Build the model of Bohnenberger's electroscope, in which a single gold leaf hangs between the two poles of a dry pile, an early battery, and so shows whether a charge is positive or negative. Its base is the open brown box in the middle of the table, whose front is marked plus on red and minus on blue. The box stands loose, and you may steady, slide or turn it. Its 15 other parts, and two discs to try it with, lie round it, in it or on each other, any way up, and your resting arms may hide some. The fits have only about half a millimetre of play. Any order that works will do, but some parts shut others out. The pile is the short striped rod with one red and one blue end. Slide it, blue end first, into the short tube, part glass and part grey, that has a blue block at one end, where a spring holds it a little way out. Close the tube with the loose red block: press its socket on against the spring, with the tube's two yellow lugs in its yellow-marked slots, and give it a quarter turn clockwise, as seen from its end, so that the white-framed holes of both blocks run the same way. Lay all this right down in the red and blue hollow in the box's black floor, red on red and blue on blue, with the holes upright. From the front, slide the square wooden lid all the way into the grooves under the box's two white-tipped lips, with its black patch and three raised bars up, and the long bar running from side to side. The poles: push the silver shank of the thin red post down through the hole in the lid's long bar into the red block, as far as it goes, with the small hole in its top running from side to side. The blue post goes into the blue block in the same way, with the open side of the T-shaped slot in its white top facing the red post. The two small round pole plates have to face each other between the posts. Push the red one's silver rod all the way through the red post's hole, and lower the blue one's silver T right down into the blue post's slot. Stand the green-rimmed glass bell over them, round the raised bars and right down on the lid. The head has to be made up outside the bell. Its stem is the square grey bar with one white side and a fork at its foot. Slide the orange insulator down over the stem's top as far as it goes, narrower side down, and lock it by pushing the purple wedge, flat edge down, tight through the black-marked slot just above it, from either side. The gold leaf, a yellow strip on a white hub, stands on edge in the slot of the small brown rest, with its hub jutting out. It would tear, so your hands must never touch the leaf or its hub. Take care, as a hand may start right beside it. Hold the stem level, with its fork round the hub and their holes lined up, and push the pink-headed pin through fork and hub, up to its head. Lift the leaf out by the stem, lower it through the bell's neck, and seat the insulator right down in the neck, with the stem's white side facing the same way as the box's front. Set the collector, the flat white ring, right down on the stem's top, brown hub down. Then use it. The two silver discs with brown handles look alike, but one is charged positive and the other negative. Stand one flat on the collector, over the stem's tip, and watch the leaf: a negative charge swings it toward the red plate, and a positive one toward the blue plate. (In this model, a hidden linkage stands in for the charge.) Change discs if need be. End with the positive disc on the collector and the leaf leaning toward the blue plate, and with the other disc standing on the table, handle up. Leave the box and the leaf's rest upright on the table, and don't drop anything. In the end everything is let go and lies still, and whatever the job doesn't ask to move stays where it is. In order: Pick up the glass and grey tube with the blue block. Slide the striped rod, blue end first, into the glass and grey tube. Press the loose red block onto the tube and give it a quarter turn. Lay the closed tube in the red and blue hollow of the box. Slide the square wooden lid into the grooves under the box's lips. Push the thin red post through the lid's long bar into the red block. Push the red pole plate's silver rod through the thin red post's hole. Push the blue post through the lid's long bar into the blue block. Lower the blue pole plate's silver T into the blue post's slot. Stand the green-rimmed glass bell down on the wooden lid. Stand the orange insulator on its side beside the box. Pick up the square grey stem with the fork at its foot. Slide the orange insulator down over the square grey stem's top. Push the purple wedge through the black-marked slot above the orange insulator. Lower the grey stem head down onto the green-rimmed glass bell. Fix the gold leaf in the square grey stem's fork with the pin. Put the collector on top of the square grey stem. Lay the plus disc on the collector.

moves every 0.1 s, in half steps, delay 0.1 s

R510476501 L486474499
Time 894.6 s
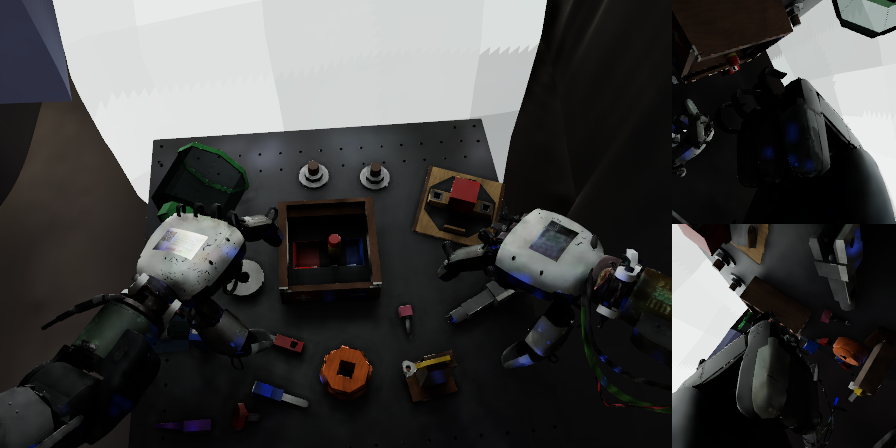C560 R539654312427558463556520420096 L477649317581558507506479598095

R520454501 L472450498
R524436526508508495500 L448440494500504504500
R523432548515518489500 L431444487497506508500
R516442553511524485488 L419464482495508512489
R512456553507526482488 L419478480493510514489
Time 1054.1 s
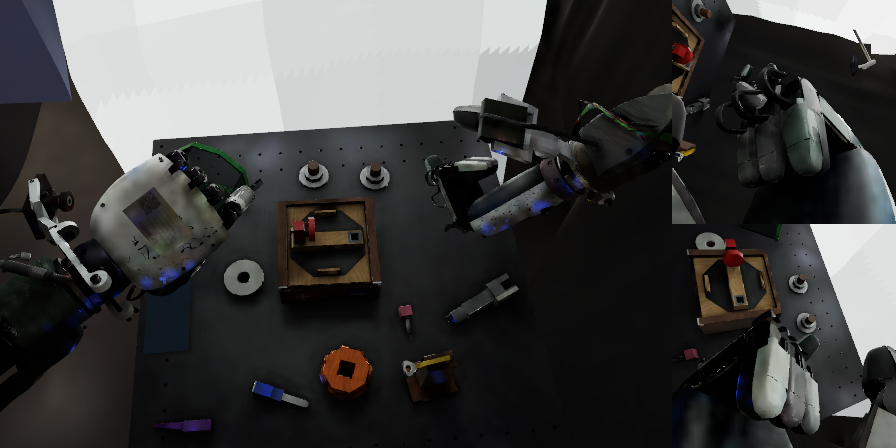C560 R531632357478549585547429553043 L467624322547583531558444560038

R526504550499502508505 L502524476482484495500
R525504548499504508505 L504532466478486496500
R520500550501500512505 L501540462472480496500
R515504535500502506500 L504550446466480497500
R511508517 L509552436466484497500
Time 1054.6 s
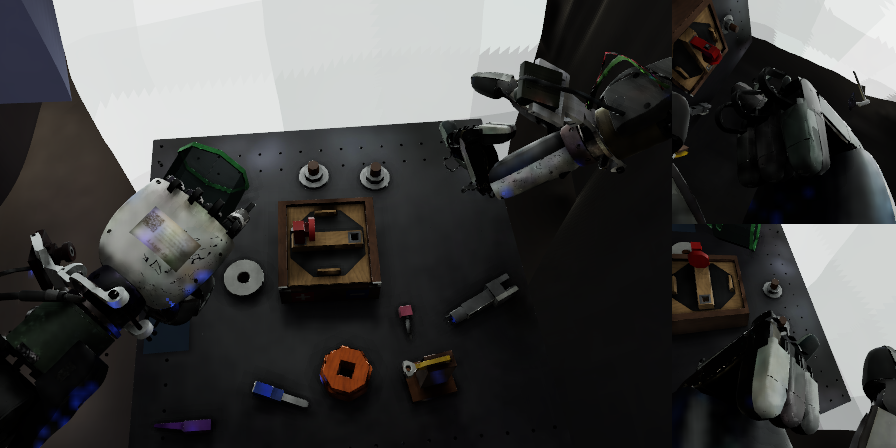C560 R536631368475544586553432550044 L466631316546586524544455577035

R500506500 L508534452476490498500
R498504498 L508532452478492500500
R500504498 L506536444474490500500
R502504498 L510532447474494498500
R502504498 L514534443474496498500
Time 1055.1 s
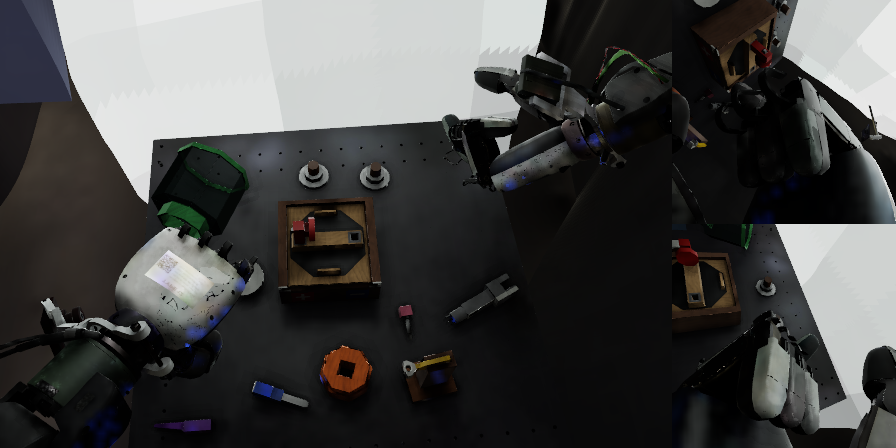C560 R536631369475544586554432550044 L468641303545589509535473590035

R502504498 L512534441472494500500
L514532445474494500500
R502504498 L527528464476496494500
L533526482479496490500
L537526489481498491500
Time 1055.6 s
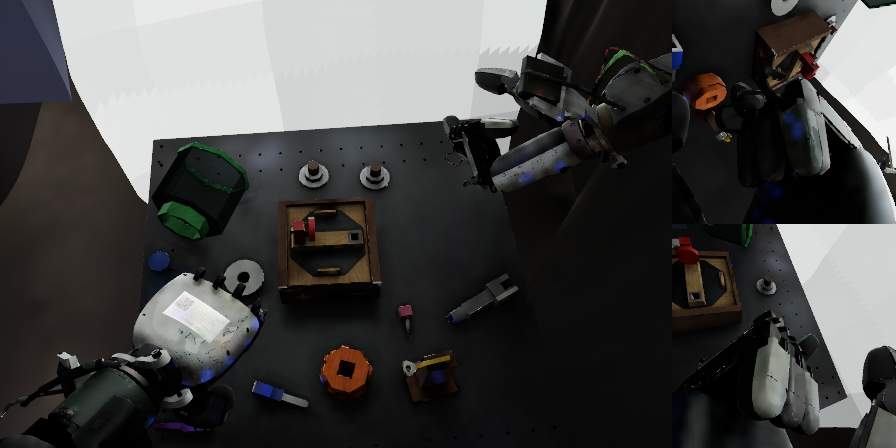C560 R537631369475545586553432550044 L472649292548587491529494596035

L528516496486498493500
L516516499492500495500
L510518503
L504520502
L502518500
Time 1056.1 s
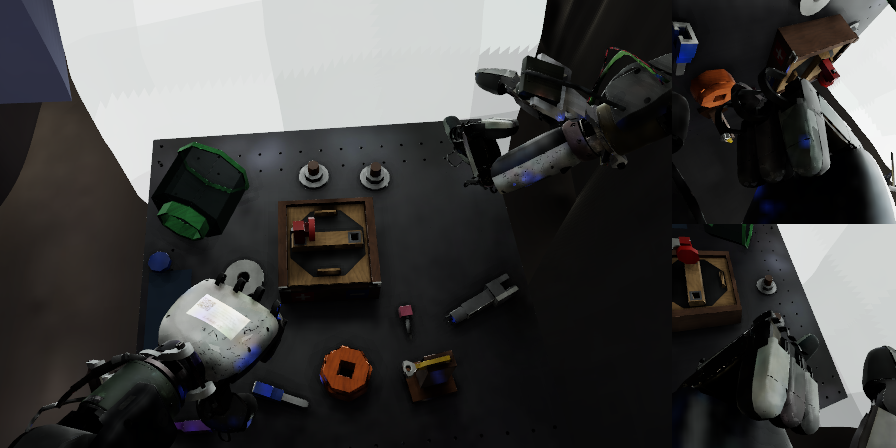C560 R537632369475545586553432551044 L476653292551585486528499596035

L504518500
L502518500498500498500
L504518500
L500512502
L500504502
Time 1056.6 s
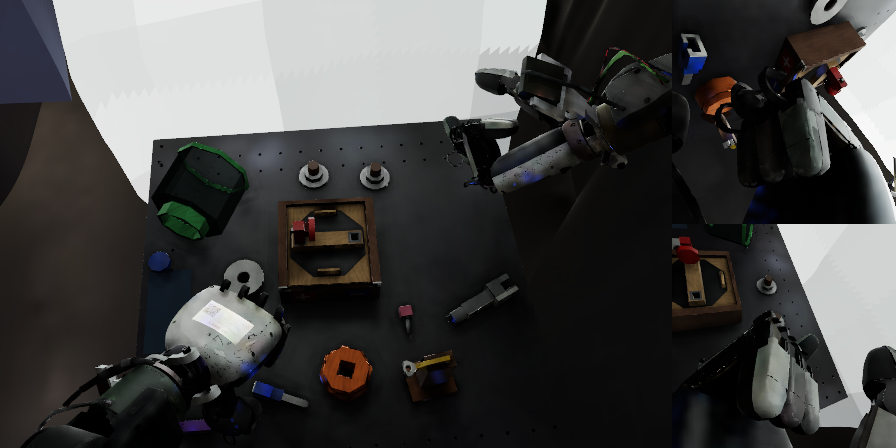C560 R537632369475545586553432551044 L476657292552584485528500596035

hold
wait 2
L500518500
L500530498
L500534496
L502526496
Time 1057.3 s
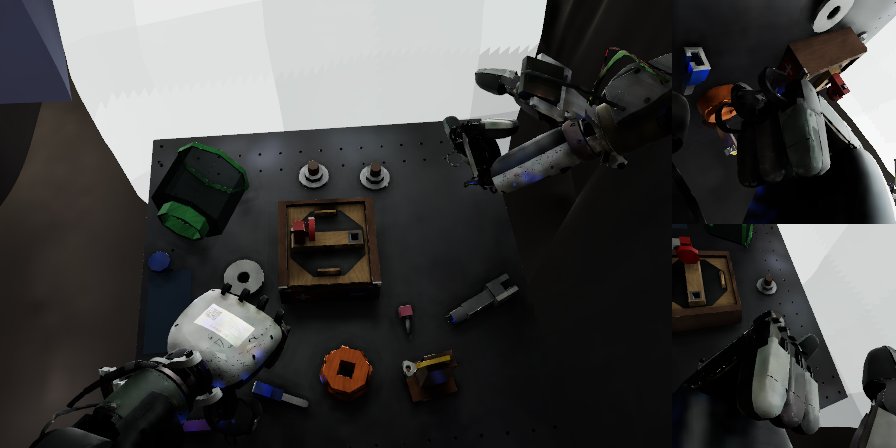C560 R537632369475545586553432551044 L476660292552584485528500596035

L502520500
L500518500
L500518498
L500518498
L502518498
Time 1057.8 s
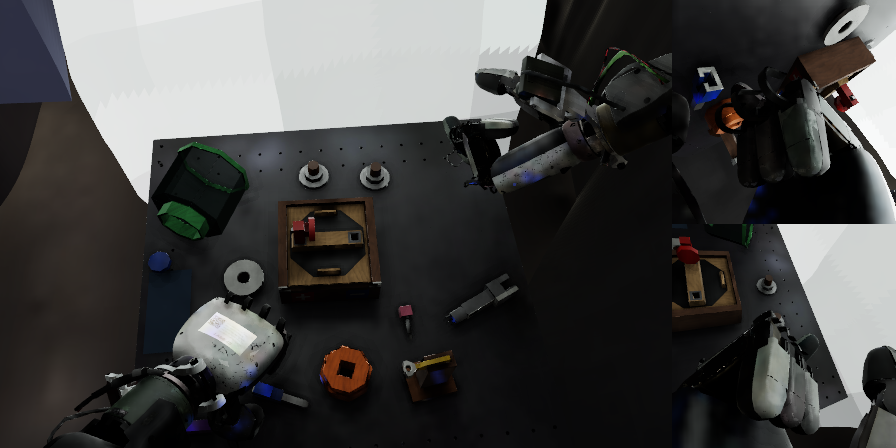C560 R537632369475545586553432551044 L476664292552584485528500596035

L502512500
L502508498498500500484
L502506498500500500484
L502504498500500500485
L502502498500500500492
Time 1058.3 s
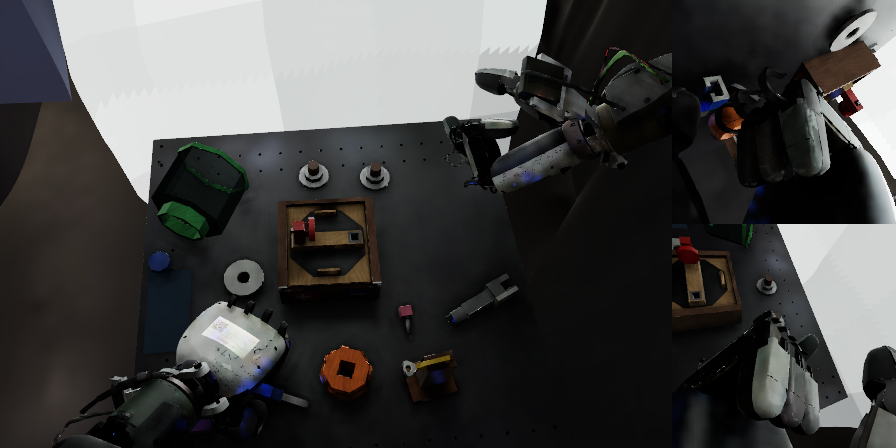C560 R537632369475545586553432551044 L476666291552584485528500596018

hold
hold
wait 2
L500502498500500500495
L500502500500500500495
hold
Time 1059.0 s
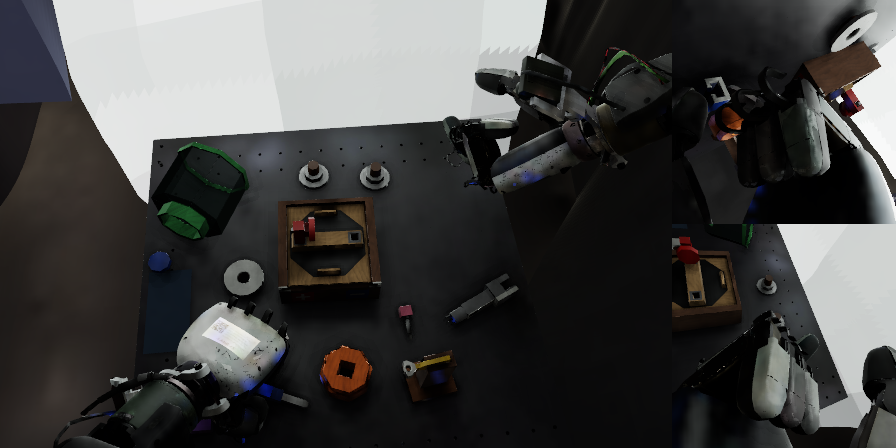C560 R537632369475545586553432551044 L476667291552584485528500596013

hold
hold
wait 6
L500500500500500500490
L500500500500500500490
L500500500500500500492
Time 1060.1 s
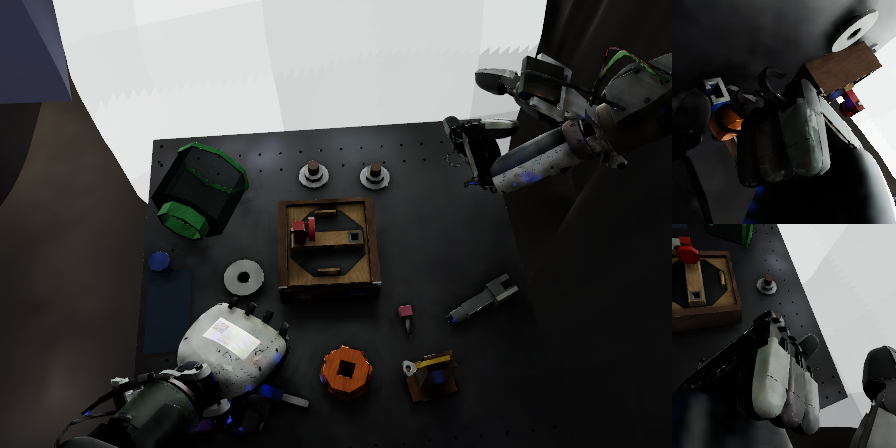C560 R537632369475545586553432551044 L477667291552584485528500596011

L500498500500500500492
L500498500500500500492
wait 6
L496472498502502502492
L494444496504504504492
L484426495515510509492
L473424492525516516492
L467436488526520522492
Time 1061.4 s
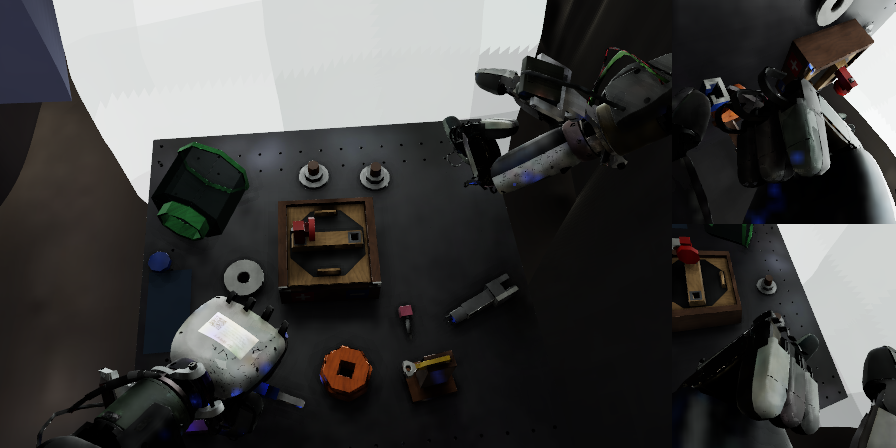C560 R537632369475545586553432551044 L475658290546588487534496594011

L467444488526520522492
L476450496527520520492
L482454505527518520492
L491460513527518520492
L499464516527520520492
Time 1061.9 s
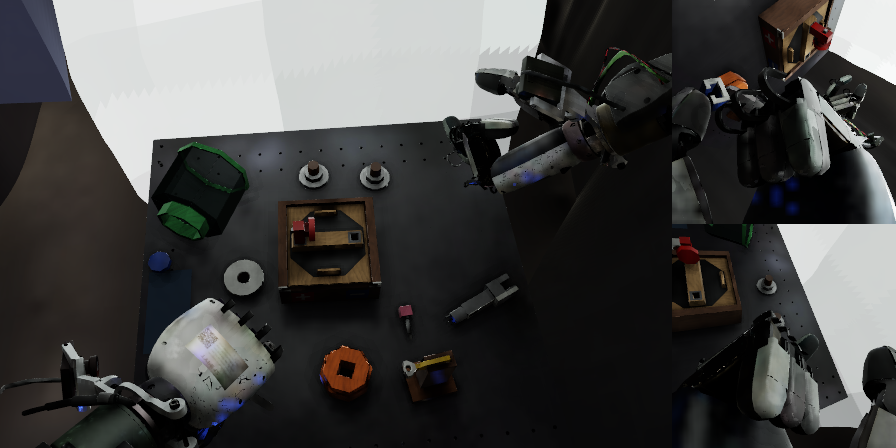C560 R537632369475545586553432551044 L470646289527596500554485583011

L508468521527522518492
L512470523527522518492
L516474527525520518492
L520476530525520518492
L526478532525522518492
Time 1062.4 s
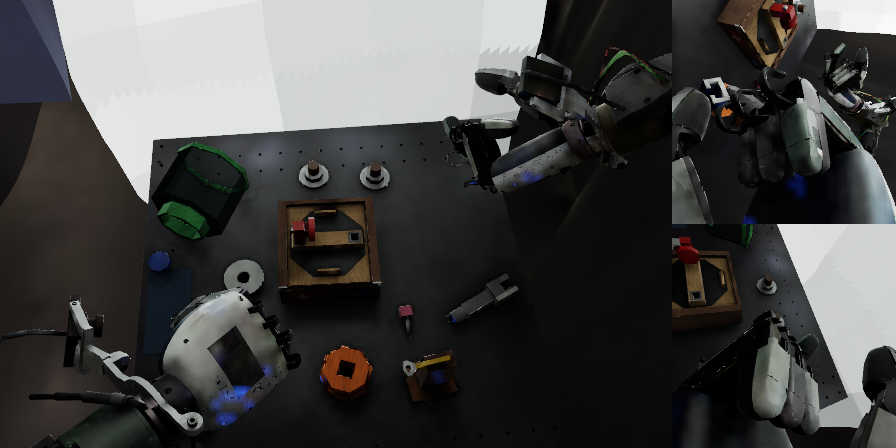C560 R537632369475545586553432551044 L471639294510598520571479567011

L528480534525524518492
L529482536525522518492
L529482540525522518492
L535486541523524518492
L535486547525522518492
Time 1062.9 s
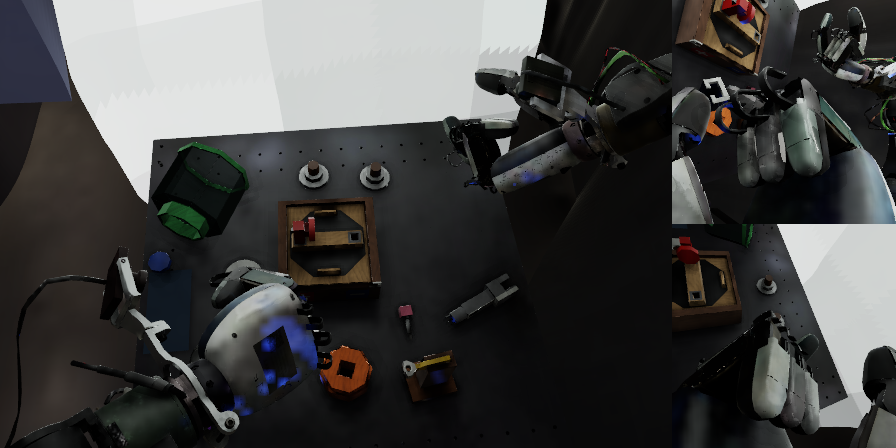C560 R537632369475545586553432551044 L477635303499592540587481546011

L540490551527522518492
L546492554525524518492
L552498556523522518492
L554500562523520516492
L547504546515516509492
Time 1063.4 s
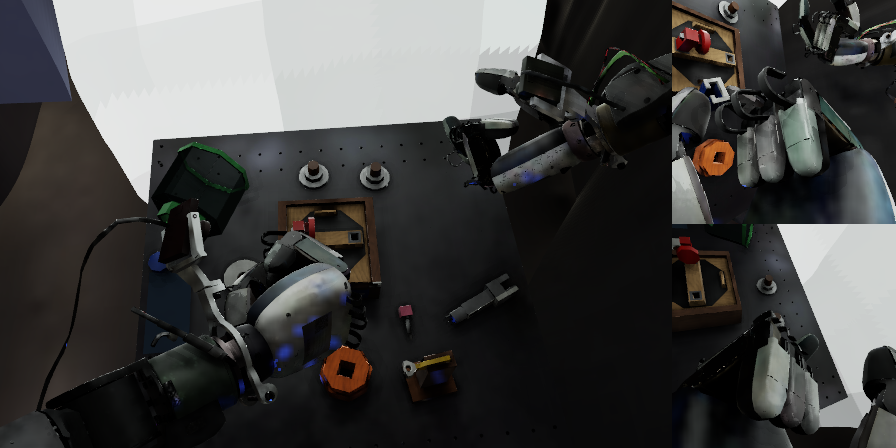C560 R537632369475545586553432551044 L485633315492580560596490526011

L549506546513514509492
L554508552515516511492
L552506554515514511492
L551506548515514509492
L545506541513512509492
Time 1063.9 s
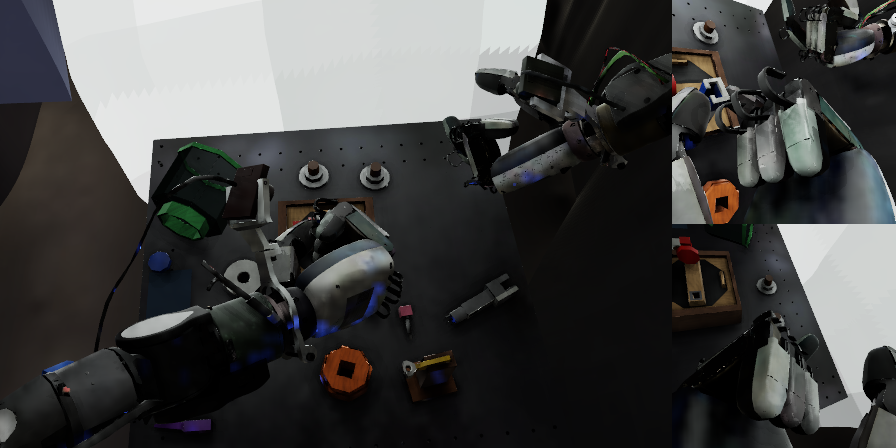C560 R537632369475545586553432551044 L495634327492571570599498514011

L538506535510510507492
L534504529508510505492
L523500518506506502492
L515506509
L510514505502502500492
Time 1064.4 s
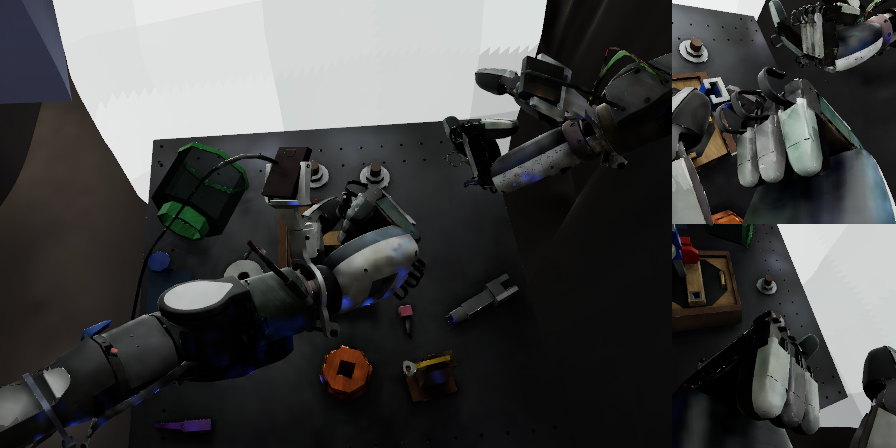C560 R537632369475545586553432551044 L501635334492565576600502508011

L508518505
L508520503500502500492
L508516503
L508516503500504500492
L508514503
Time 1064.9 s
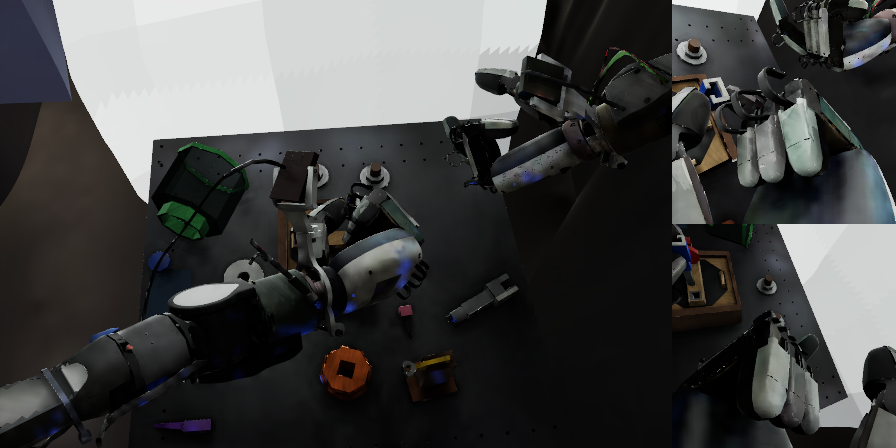C560 R537632369475545586553432551044 L502639336493564577600503507011

L506508502
L506504498
L504500498
hold
hold
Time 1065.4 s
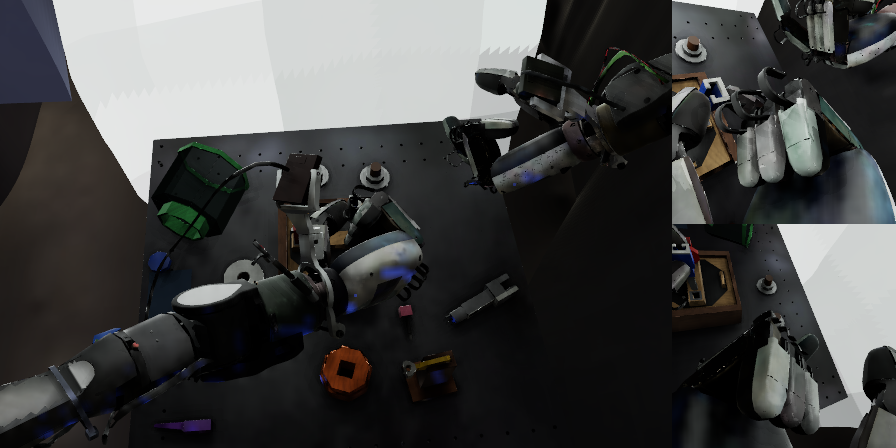C560 R537632369475545586553432551044 L502640336493564577600503506011

L504498498
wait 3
L502506498
L502512498500500502492
L502518498
L502518498498500504492
L502512498
hold
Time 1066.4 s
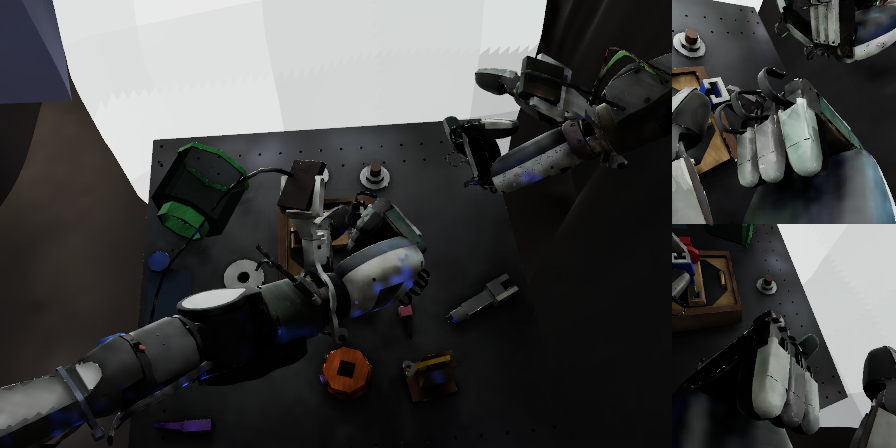C560 R537632369475545586553432551044 L503642335493564576600504506011

hold
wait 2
L498500502502502500492
L496502504504502502492
L496504504
L498506502
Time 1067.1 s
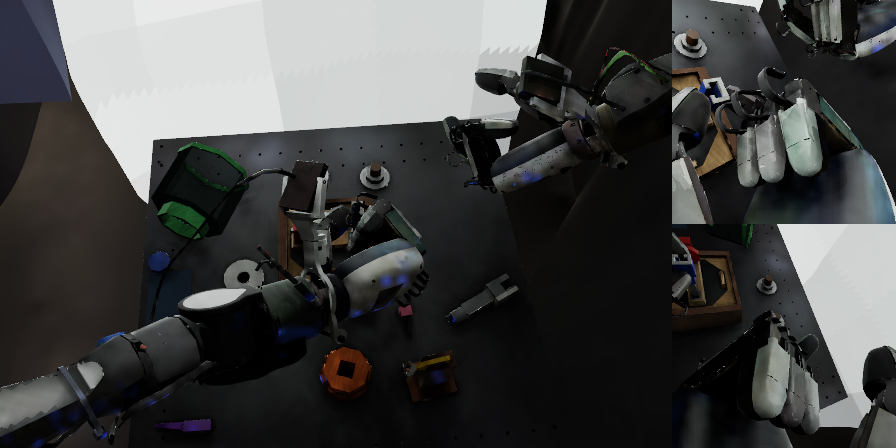C560 R537632369475545586553432551044 L503643336492563577600506505011

L500506500
L502506498
L502506498
L502508498
L500514500
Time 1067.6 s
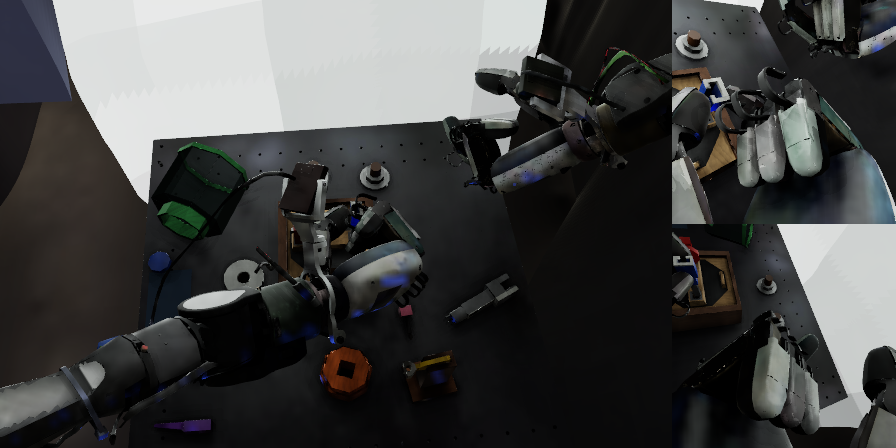C560 R537632369475545586553432551044 L503643336493562578600506505011

L500518498
L498520498
L498524496
L496530496494498502492
L496532494494498502492
